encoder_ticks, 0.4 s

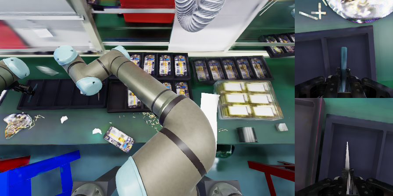R joints 130 -34 52 -108 -91 32, 542 329 27, 0 0 -100, -16 99 0, 7. L joints 116 -59 94 -126 -91 33, 519 698 47, 0 0 -100, 13 99 0, 12. Camera 235 43 699, 36 -1 -93, 0 -100 0
3533,1660,2636,818,1013,2409,7,3365,1379,3119,620,1016,2428,12

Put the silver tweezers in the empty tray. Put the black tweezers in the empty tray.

3533,1661,2639,817,1013,2409,0,3368,1405,3117,593,1018,2426,0
